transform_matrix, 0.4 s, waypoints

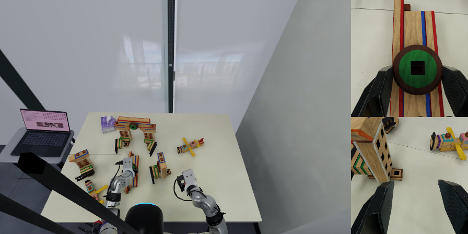R 311 -139 150, 83 31 -47, 34 -94 -1, 49. L 406 153 55, 70 4 -71, 5 -100 -1, 51. Camera -62 -68 1000, 68 -4 -73, -3 -100 2
right matrix: 0.446 0.344 0.826 0.311 0.152 -0.939 0.309 -0.139 0.882 -0.012 -0.471 0.150; gripper: 0.049
left matrix: 0.708 0.049 0.705 0.406 0.029 -0.999 0.040 0.153 0.706 -0.008 -0.708 0.055; gripper: 0.051

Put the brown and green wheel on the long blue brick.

right matrix: 0.447 0.344 0.826 0.311 0.153 -0.939 0.309 -0.139 0.881 -0.012 -0.472 0.149
left matrix: 0.708 0.050 0.705 0.406 0.030 -0.999 0.041 0.153 0.706 -0.008 -0.708 0.052; gripper: 0.010
